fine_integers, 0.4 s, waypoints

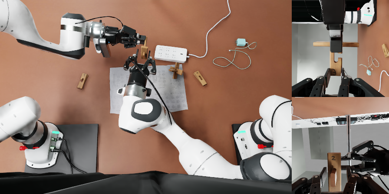R 314 27 313, 98 -18 -2, 18 98 1, 48. L 377 29 315, -17 -99 1, -1 0 -100, 27. Camera -165 29 1102, 33 -1 -94, -1 -100 1
31433,2665,31319,1501,15823,-1357,4812,37707,2870,31536,-1645,-21219,21311,2690

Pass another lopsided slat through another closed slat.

31314,2736,31342,1496,15852,-1330,4816,37707,2912,31344,-1725,-21305,21322,0
